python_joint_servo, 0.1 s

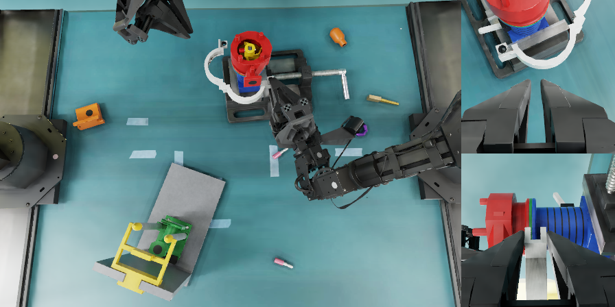R joints 13 30 35 84 -85 64, 123 -75 111, 94 33 0, 0 0 -100, 17. L joints 45 2 18 -43 59 84, 198 88 183, -24 -60 -76, -93 36 0, 7. Camera -142 2 673, 23 2 -97, -1 -100 -2
right.servo_j([0.229, 0.520, 0.603, 1.471, -1.491, 1.125])
right.gripper.move(0.017)
left.servo_j([0.778, 0.035, 0.316, -0.750, 1.023, 1.472])
left.gripper.move(0.007)

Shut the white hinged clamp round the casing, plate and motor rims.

right.servo_j([0.198, 0.501, 0.629, 1.449, -1.483, 1.137])
right.gripper.move(0.003)
